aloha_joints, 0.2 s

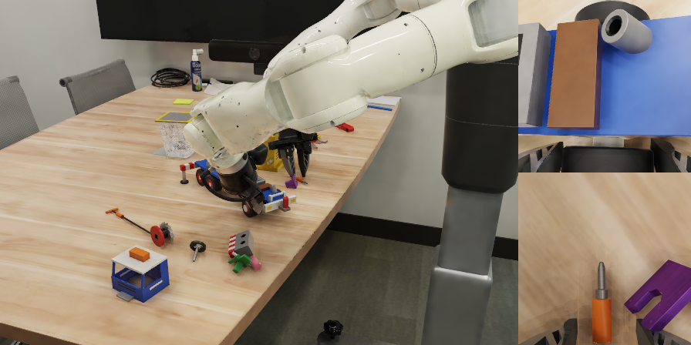R joints 0 -59 -38 -78 13 -21 53, 398 -145 19, -21 15 -97, 56 83 1, 26. L joints 20 -50 7 -73 -14 -14 -54, 436 90 29, -9 -51 -86, -82 53 -23, 46. Camera 47 1043 529, 33 -86 -38, -93 -36 -1
[0.355, -0.866, 0.129, -1.270, -0.252, -0.237, -0.949, 0.51, 0.009, -1.021, -0.667, -1.356, 0.228, -0.362, 0.931, 0.29]

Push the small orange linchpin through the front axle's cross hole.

[0.355, -0.866, 0.129, -1.270, -0.252, -0.237, -0.949, 0.38, -0.003, -1.027, -0.669, -1.350, 0.222, -0.358, 0.921, 0.29]
